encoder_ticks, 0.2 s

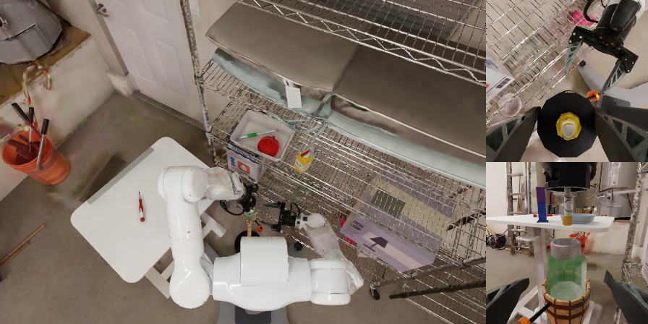R joints -85 -60 62 -67 26 -27 62, 355 -45 -52, 22 97 -10, 97 -22 0, 87. L joints 140 83 -111 -111 -113 4 -11, 377 26 72, 11 -35 -93, -96 -27 -1, 60. Camera -100 42 1297, 49 1 -87, 1 -100 -1
1082,1369,2757,1289,2345,1737,2755,87,3639,2993,781,788,768,2099,1923,60

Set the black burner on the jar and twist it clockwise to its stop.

1091,1367,2754,1310,2345,1726,2768,88,3648,3000,777,788,771,2094,1929,19
